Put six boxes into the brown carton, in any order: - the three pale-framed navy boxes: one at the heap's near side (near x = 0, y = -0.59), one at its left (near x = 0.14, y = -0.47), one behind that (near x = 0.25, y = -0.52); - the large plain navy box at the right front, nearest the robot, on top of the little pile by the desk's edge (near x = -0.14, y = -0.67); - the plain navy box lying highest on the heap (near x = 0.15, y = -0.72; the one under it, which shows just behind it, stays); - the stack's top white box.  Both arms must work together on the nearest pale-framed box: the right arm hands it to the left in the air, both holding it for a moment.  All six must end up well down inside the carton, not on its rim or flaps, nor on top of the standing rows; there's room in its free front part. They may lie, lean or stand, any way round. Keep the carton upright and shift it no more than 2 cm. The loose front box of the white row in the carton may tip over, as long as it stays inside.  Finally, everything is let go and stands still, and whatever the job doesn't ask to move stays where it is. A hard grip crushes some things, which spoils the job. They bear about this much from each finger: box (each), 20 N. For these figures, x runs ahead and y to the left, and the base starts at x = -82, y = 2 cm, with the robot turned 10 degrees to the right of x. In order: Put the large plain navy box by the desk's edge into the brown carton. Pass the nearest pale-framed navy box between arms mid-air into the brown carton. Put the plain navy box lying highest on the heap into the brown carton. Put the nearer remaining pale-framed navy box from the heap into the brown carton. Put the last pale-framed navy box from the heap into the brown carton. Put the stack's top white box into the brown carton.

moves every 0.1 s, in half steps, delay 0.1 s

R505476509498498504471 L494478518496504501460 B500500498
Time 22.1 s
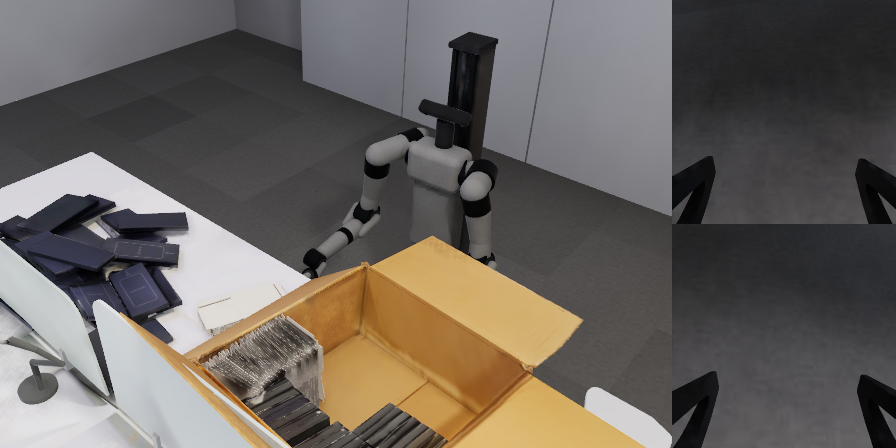C535 R447911697445569454423480561089e529854779 L551904603461564434425520563089e619852701

R510452518495498507470 L491456536492506499460
R513440525495496509483 L490450547492508499470
R518452532497496505500 L494456546493506498490
R518456534497496505500 L496456545492506499500e521514535
R513450534496498508500 L493452545492506499500e517514536
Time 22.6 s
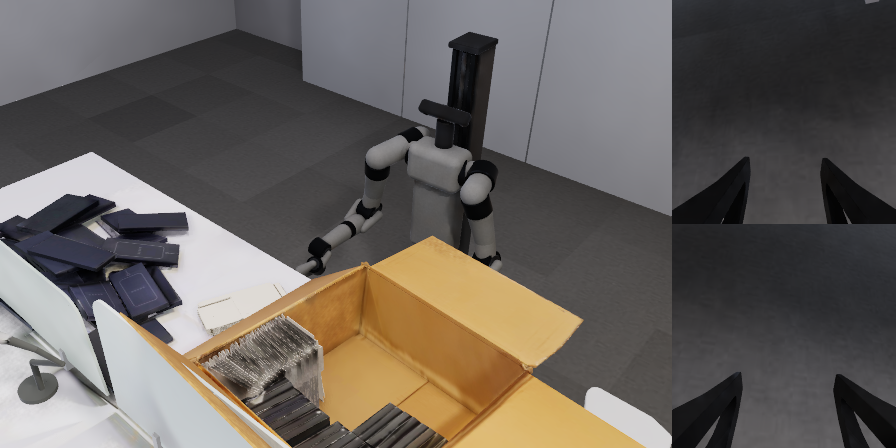C535 R450898699442563448422478559059e532855787 L548892611456559432429524566045e625854705

R513448531496498508500e524506538 L493456548492506499500
R516450528497498505500e524506535 L487454550493508501500
R514448530496496508500 L493452545492506499500
R514448530496496508500 L496452542490506498500
R514450530498496507500 L493450542490506498500
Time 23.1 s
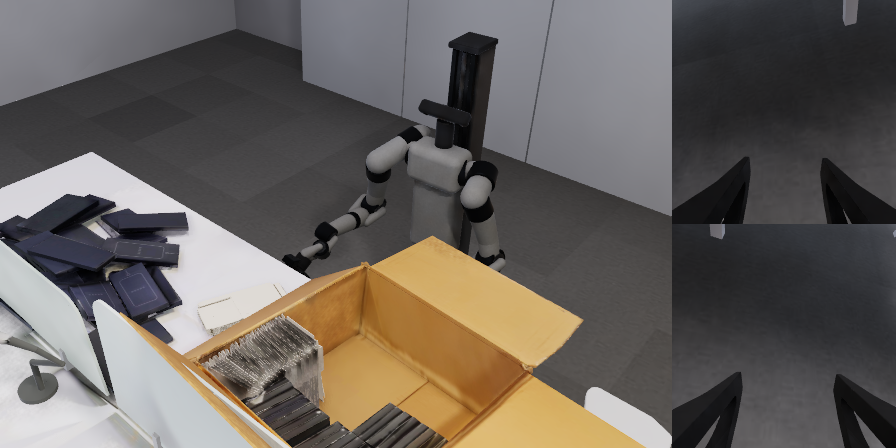C535 R453882705438555444423474558059e536856796 L545878623450554432433527570045e629856711

R517450527497496505500 L495450541490506498500e511504519
R515446527495496507500 L495448541489506499500e508504519
R516448526495496507500 L491452546492506499500
R516448526496496508500 L487452547493506501500
R518448524496496508500 L492448540490506500500
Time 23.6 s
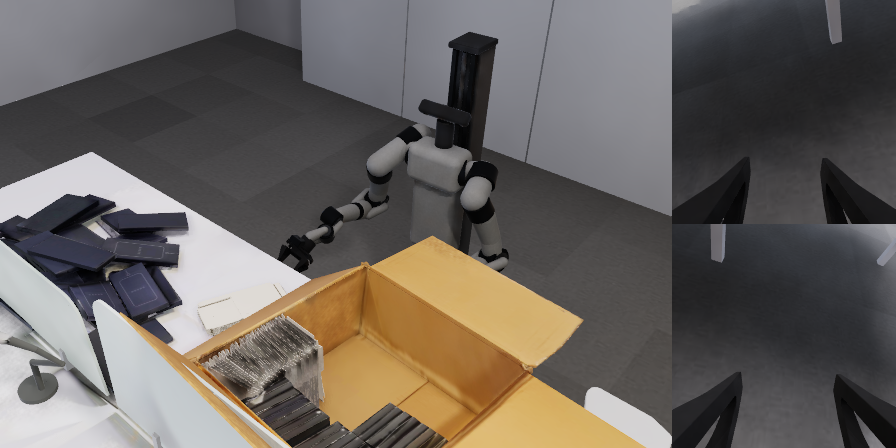C535 R456867711436547439424471558059e538854805 L541864634446548431438532572045e633856713

R515448524498494507500 L495446538489506499500
R515448521498494507500e422404594 L495448538487506497500
R505438522503494516500 L489440527486510496500
R510434512500492516500 L490426519482512497500
R506428511503492519500 L488416510479514497500
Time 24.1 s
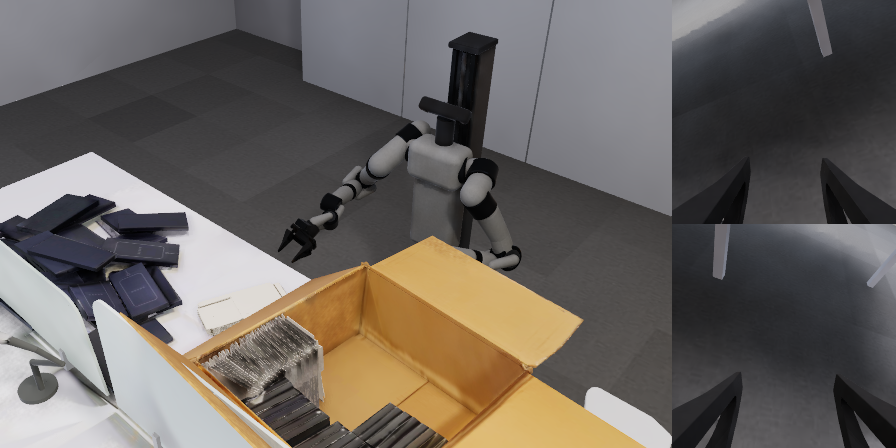C535 R459854715436540435423467555059e528840819 L539853644441543432444539573045e641847706

R505426509504494517500 L487416506481514495500
R505422509503494516500 L487414503481514495500
R505420506501492517500 L487414503478516495500
R507424505503492519500 L485418504479516494500
R508428506501492517500 L484416506481516495500
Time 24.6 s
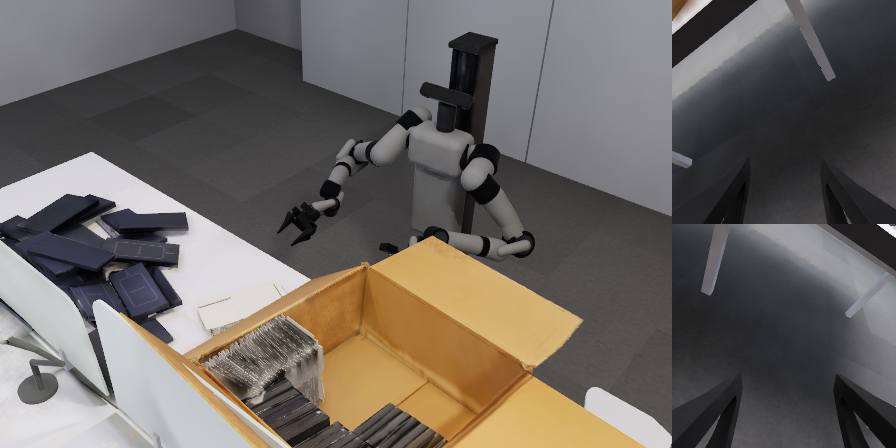C535 R459838717434531432427454551059e522817827 L536836645434534433455553572045e646828698

R506424508501494517500 L484414506479518497500
R505422506503494519500 L485416504478518495500e511426494
R505422506503494519500 L485420504479516494500e507432499
R505420506501494517500 L485418507482516497500
R508422506501492517500 L485418504483516496500
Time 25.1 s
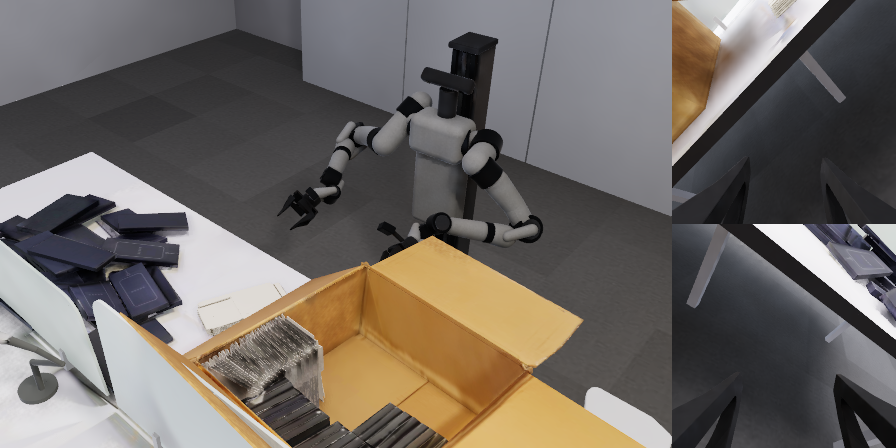C535 R459822719433522429432443546059e521801830 L532817646425526439468567567045e648811693

R508424506501492517500 L486420502481516493500
R508426506501492517500 L482416494481514493500
R509428505501492517500 L481422490484512493500e495440475
R505434509507490518500 L479422484485512494500e491452471
R503442513510488518500 L479424481486510496500
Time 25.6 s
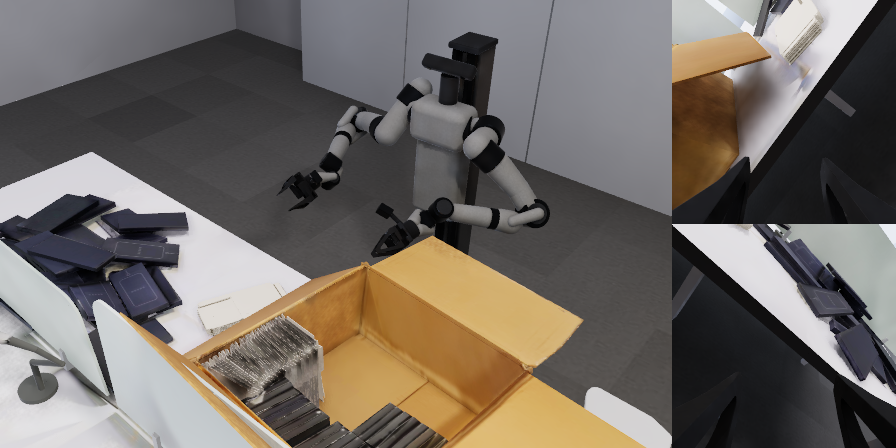C535 R459804721434511426441432542059e523788834 L527800646419523446481577561045e649794687

R502462522516484516500 L481424477485510494500
R500476531519482513500 L479430478486510493500
R489474543521484516500 L481430477486510493500e489440452
R481478547523484518500e566540510 L481430477486510493500e490436454
R478474549521484516500e556536505 L481428474484510493500
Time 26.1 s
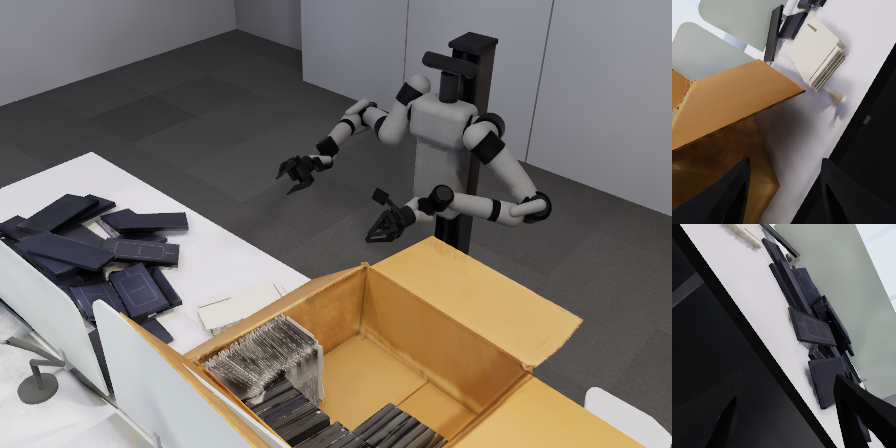C535 R458794727446514417447418521059e531785839 L522783641416521451490584554045e646783679

R476466549521484519500 L478430479486510493500
R477460545522484521500 L479432478486510493500
R482472544524484519500e515516496 L481428480485510494500e489436471
R486484543524482516500e512524490 L488430479488510495500e497430474
R485480544521482513500 L495430478486510493500
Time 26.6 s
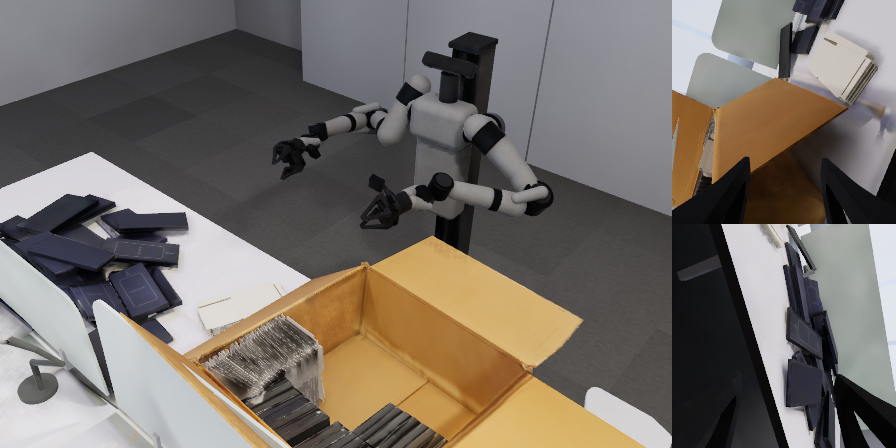C535 R454787737457523413461408495059e539789839 L517766636413521456499590544045e644770672

R489488537525480511500 L512438483489514493500
R494494534526480510500e484508490 L527444483492514494500
R502506524526478507500e482514484 L544454484494514492500
R499500527525480508500 L549460487495516491500e554410515
R499512530527480504500 L552462485495516491500e552400522
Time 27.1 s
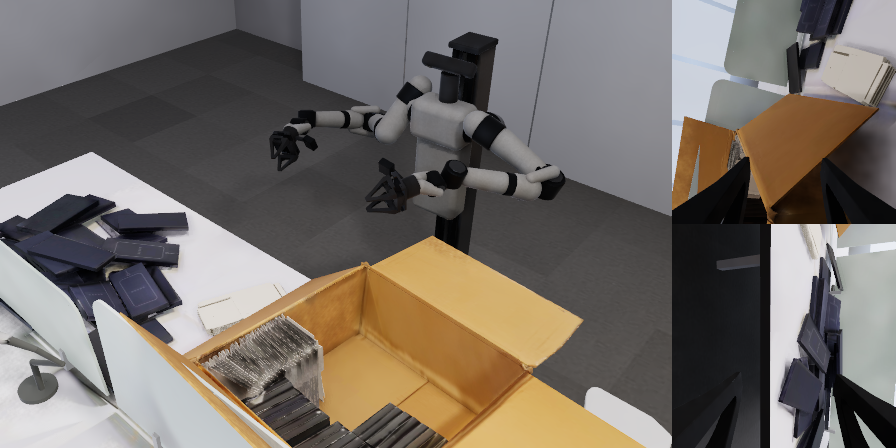C535 R452786746470539413472409468059e536791836 L522751633408522467509592537045e650755671

R503512526528478505500e470498489 L554460481495514491500
R504504523526478507500e470506483 L551452480493512495500
R500498521519484505500 L542466485495510494500
R500504518514488501500 L535474486496508495500
R502502509508492501500 L521484491
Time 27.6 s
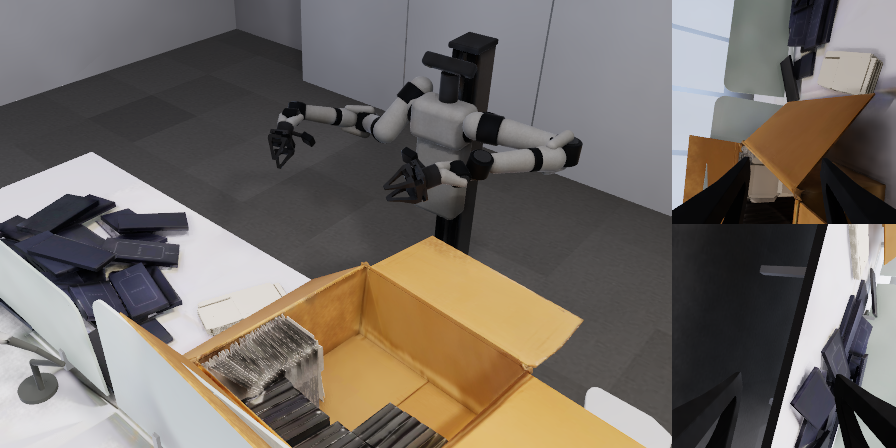C535 R453789752482557420483418446059e530790833 L533742630406527479520593532045e659734676

R502502506508492501500e487510487 L516484492499504498500
R504502507510492502500e487514485 L515484496499506498500
R501496507507492502500 L519484492
R501500510506494501500 L515486496499504498500
R501502507506496501500 L512484495
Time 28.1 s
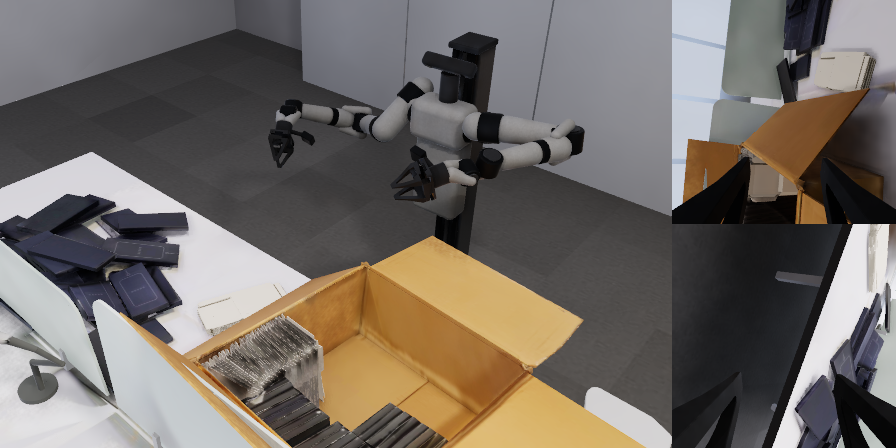C535 R453790755486563423487422439059e528790832 L537739629406529482523592531045e660728679

R504502505506494501500e491504495 L512488495499502498500
R502500506506494501500e491504495 L512486498497504497500
R499498506504494499500 L512486495
R501500504 L507492496
L503496497
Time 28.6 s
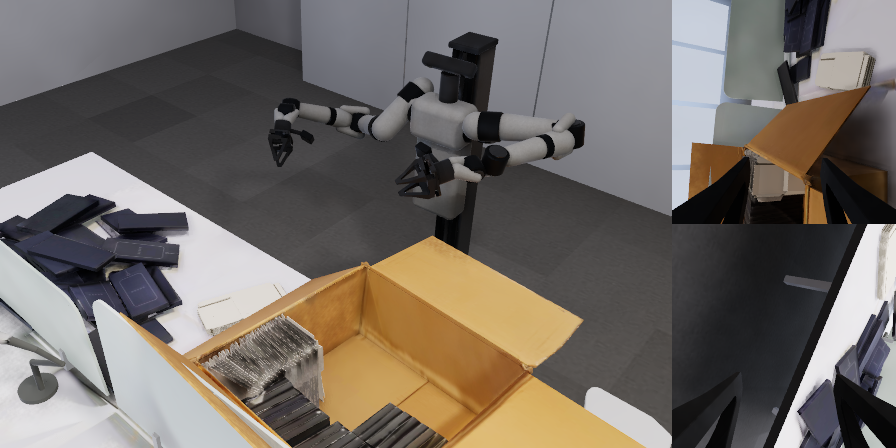C535 R453790756488566426490425435059e526790831 L540736628406530484524592529045e661725681

Le500508500
hold
hold
hold
hold
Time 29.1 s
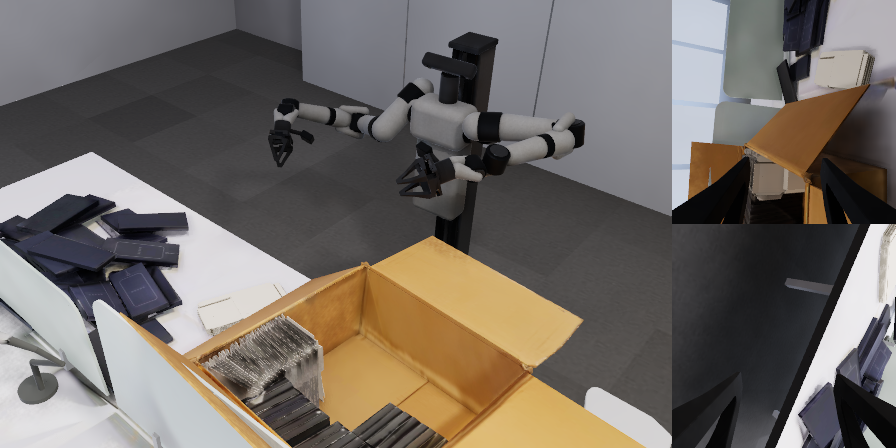C535 R453791756490567426490425434059e525790831 L540736628406530484525592529045e661725681

hold
B505499499
B509497499
B514496498
B517494499
B518494499
B518493499
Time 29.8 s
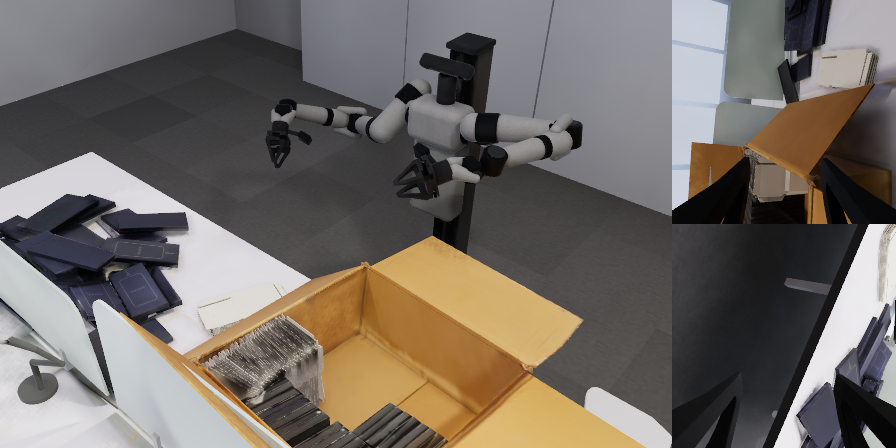C535 R451791754490567426491425434059e523790829 L538736626406530484525592529045e658725679

B518493498
B518493498
B518493498
B519494499
B519494499
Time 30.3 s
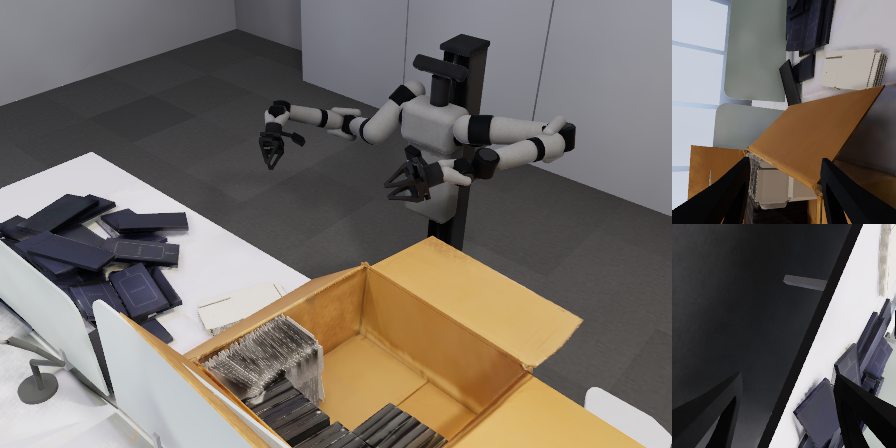C535 R445791751490567426490425434059e518790826 L532736623406530485525592529045e652725676

B519494498
B518494498
B518493498
B518493498
B518493499
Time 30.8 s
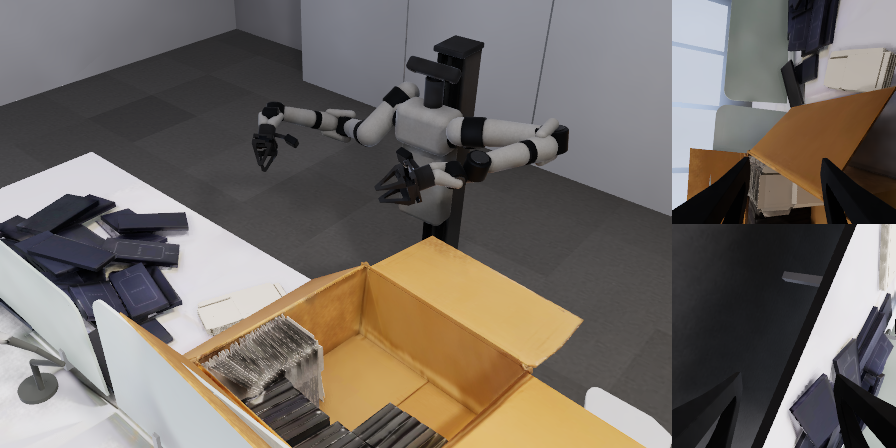C535 R440791748490567426490425434059e512790823 L526736620406530485525592529045e647725672

B518493499
B518494499
B518494498
B519494498
B519493498
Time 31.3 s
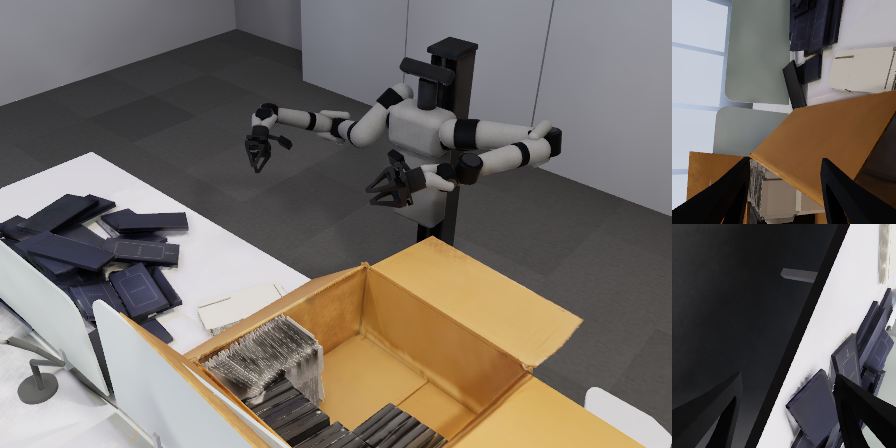C535 R435791746489567426490425434059e507790820 L520736617406530485525592529045e641725669

B519493498
B518493498
B518493499
B518494499
B518494499
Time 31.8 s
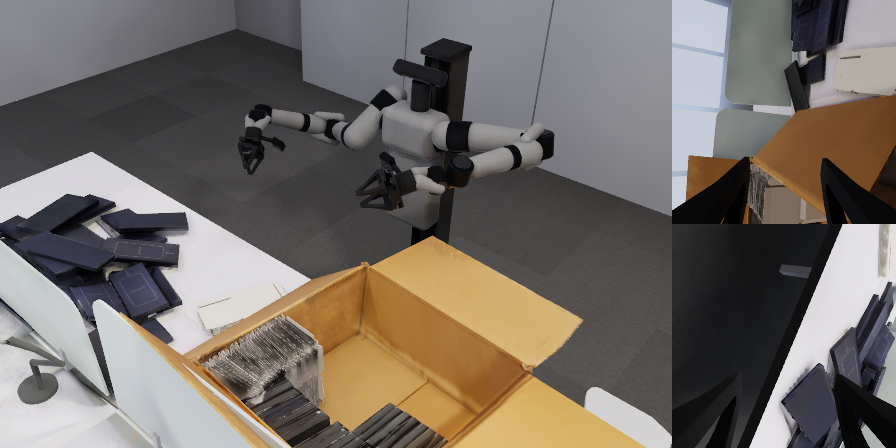C535 R429791743489567426490425434059e502790817 L514736614406530486525592529045e635725665

B518494498
B518493498
B518493498
B519493498
B519493498
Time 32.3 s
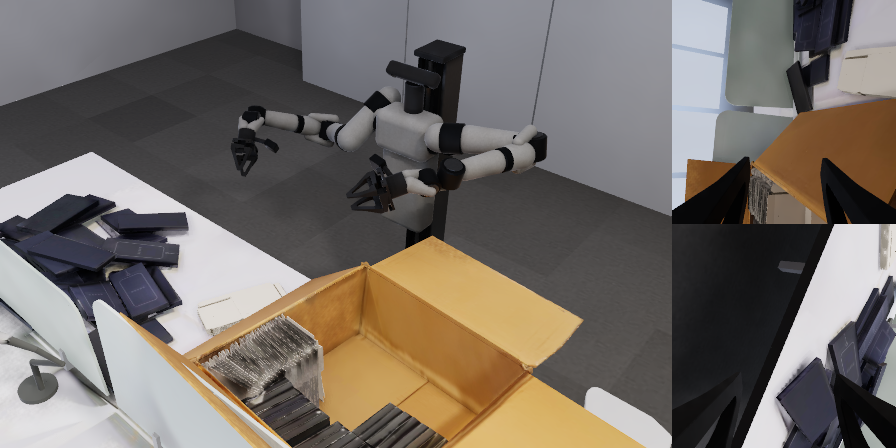C535 R424791741489567426489425434059e497790814 L508736611406530486525592529045e630725662

B519494499
B518494499
B518494499
B518494498
B518493498
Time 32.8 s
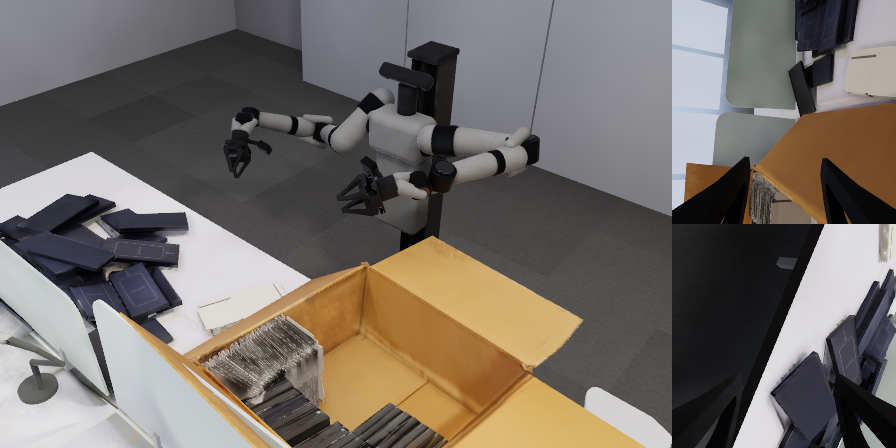C535 R418791738488567426489425434059e492790811 L502736608406530486525592529045e624725658

B518493498
B518493499
B519493499
B519494499
B519494498
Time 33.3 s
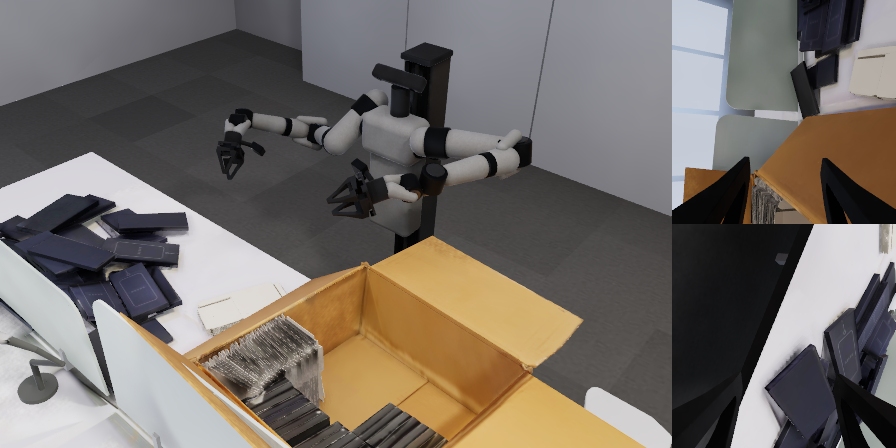C535 R413791735488567426489425434059e487790809 L496736605406530487525592529045e618725655

B518494498
B518493498
B518493499
B518493499
B519493499
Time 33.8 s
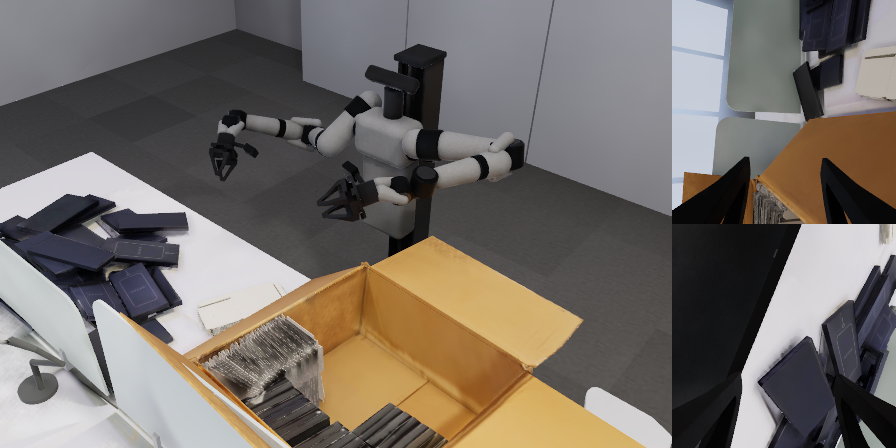C535 R408791733488567426489425434059e482790806 L490736602406530487525592529045e612725652

B518494498
B518494498
B518494498
B518493498
B519493498
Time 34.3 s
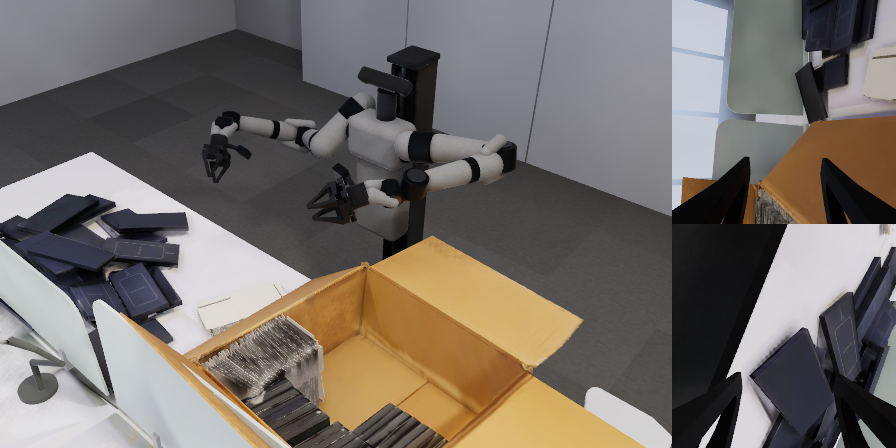C535 R402791730488567426488425434059e476790803 L484736599405530488526592529045e607725648

B519493499
B519493499
B518494499
B518494498
B518494498
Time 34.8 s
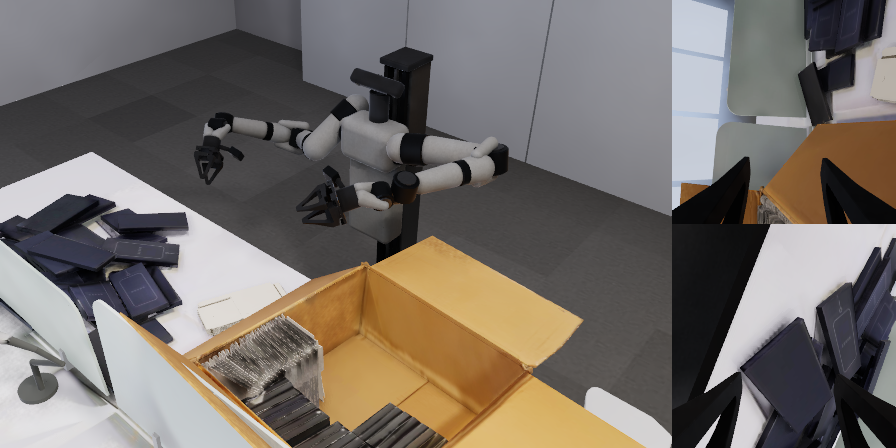C535 R396791728487567427488425434059e471790800 L478736596405530488526592528045e601725645

B518494498
B518493499
B518493499
B518493499
B519493498
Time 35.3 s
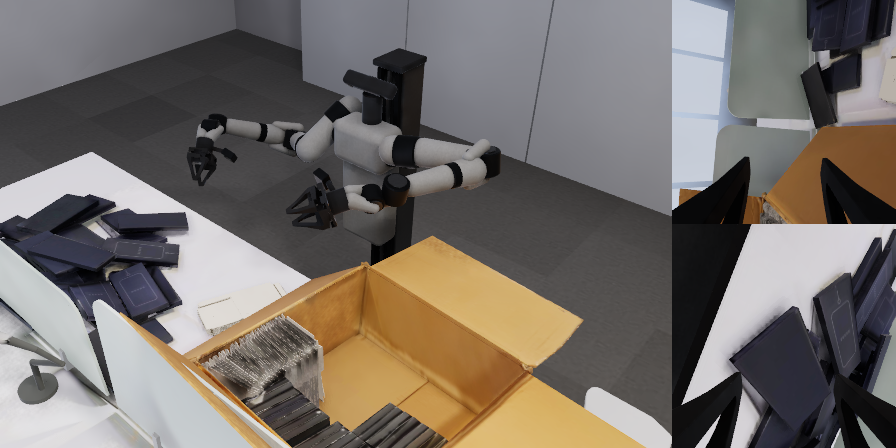C535 R391791725487567427488425435059e466790797 L472736594405530488526592528045e595725642

B519494498
B519494498
B519494498
B518493498
B518493499
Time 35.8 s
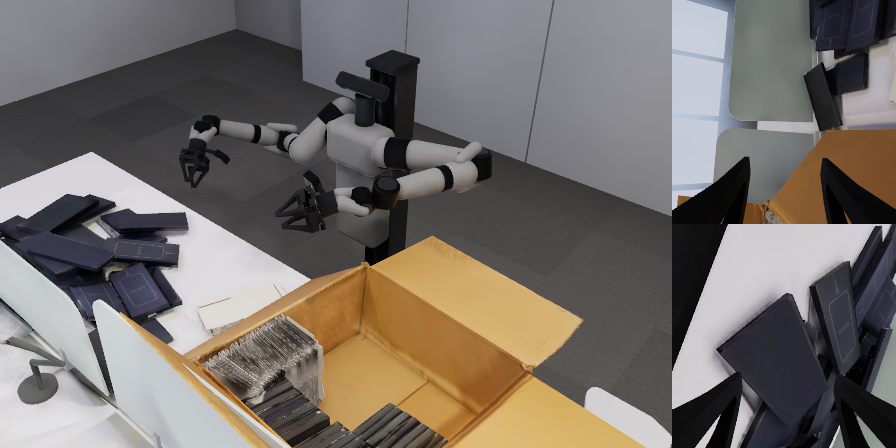C535 R386791723487567427487425435059e461790794 L466736591405530489526592528045e589725638

B518493499
B518494498
B518494498
B518494498
B518493499
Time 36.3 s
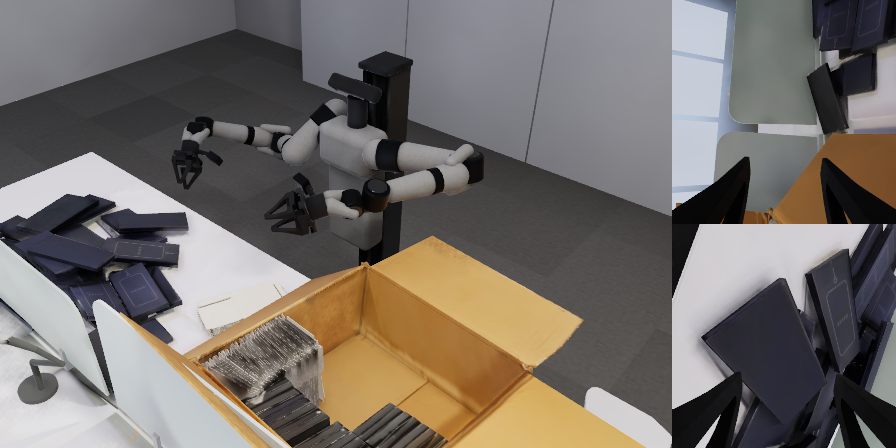C535 R380791720486567427487425435059e456790792 L460736588405530489526592528045e583725635

B519493499
B519493499
B519493498
B518494498
B518494498
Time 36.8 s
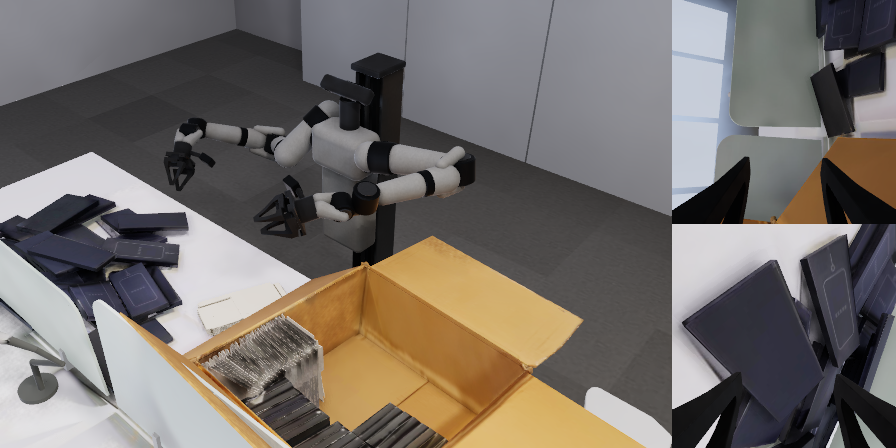C535 R374791718486567427487425435059e450790789 L454736585405530489526592528045e577725632

B518494498
B518494499
B518493499
B518493498
B519493498
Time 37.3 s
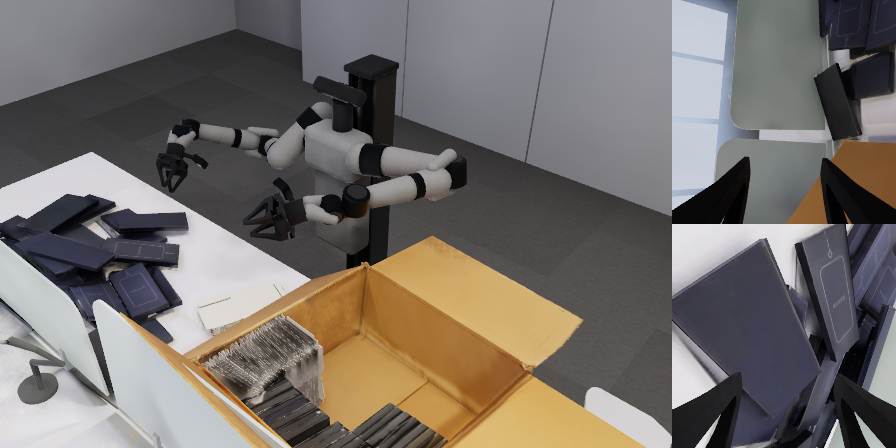C535 R369791715486567427487425435059e445790786 L448736583405530490526592528045e572725629

B519493498
B519494499
B518494499
B513495499
B509497499
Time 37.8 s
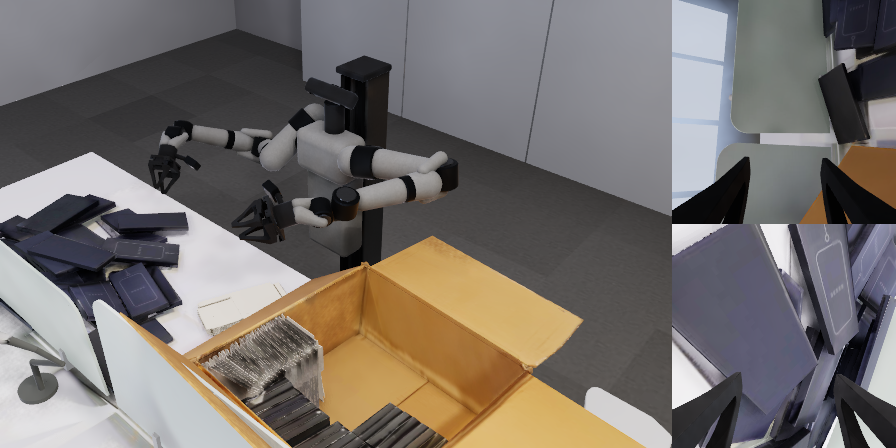C535 R363791713486567427486425435059e440790784 L442736580405530490526592528045e566725626

hold
hold
hold
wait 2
R493524501489502505500
R486546502476504509500
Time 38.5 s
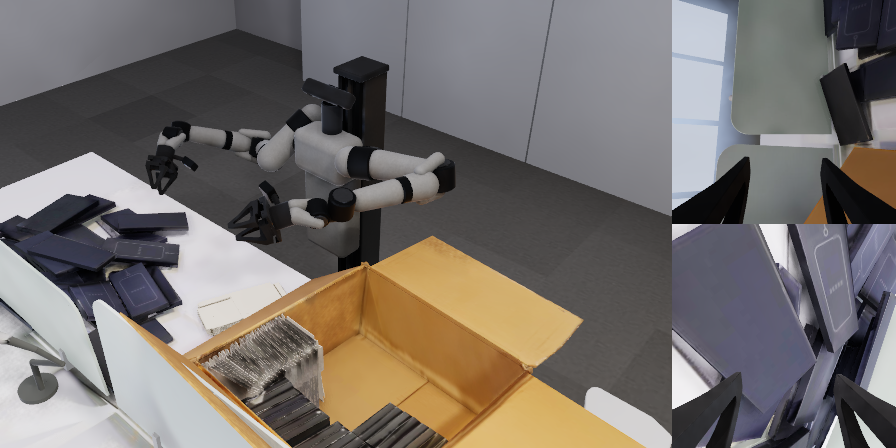C535 R362791712485566426487425435059e439791782 L441736579405530490526592528045e564725625

R483562508469506508500
R481562512467508506500
R480550505467506509500
R482550504467506509500
R482546501469506508500
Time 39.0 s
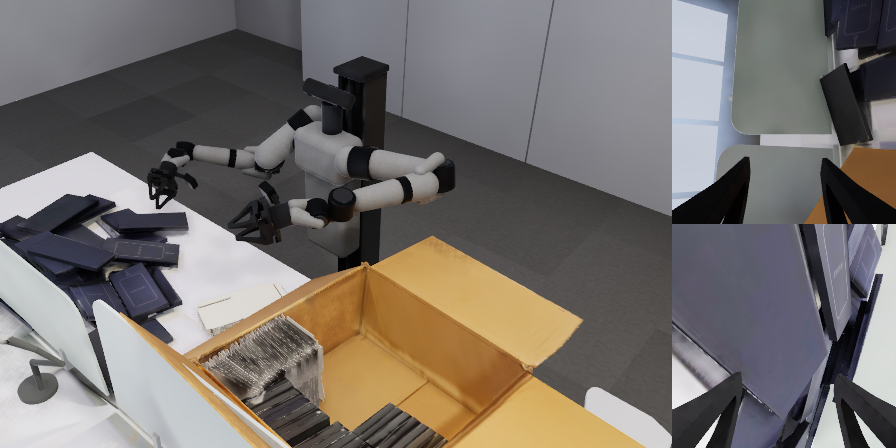C535 R358804714477545414492411456059e443801774 L440736579405530490526592528045e564725625

R483542497473504506500
R486524480484502504500
R489506469491502503500
R491498464e494502497
R494498467e496498504
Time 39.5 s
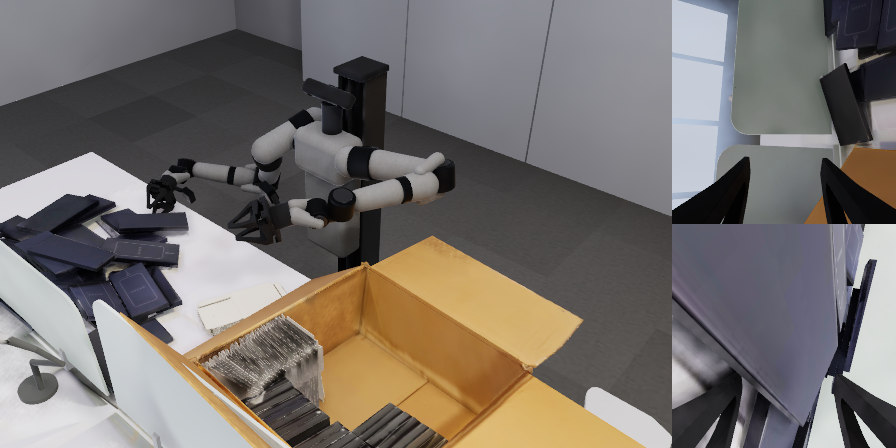C535 R354811711473531409494405470059e442809763 L440736579405530490526592528045e564725625

R499500482503496509495
R502498490502494517495
R507486493501490530492
R507484499499490537492
R501480499496492534492e490512449
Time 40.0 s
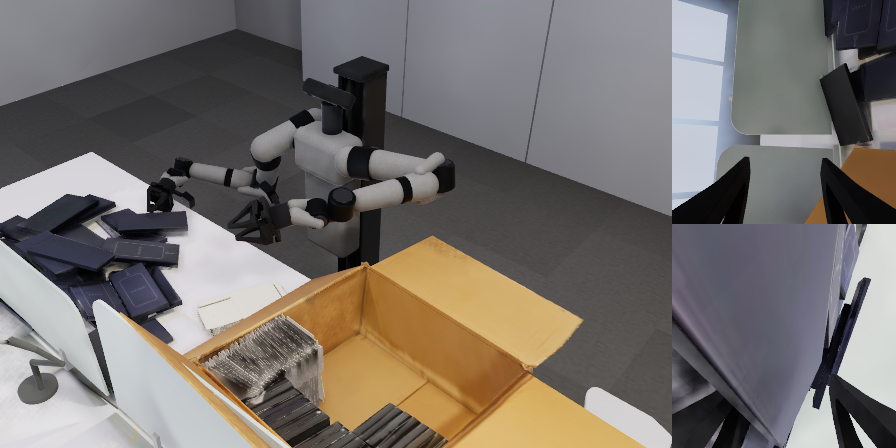C535 R355810707474530408511406467051e440809759 L440736579405530490526592528045e564725625

R499480490492494527492e499508479
R494480494494498517492
R490484496493500504492
R492492497494502500492e502496528
R493496498496502498492e507494540
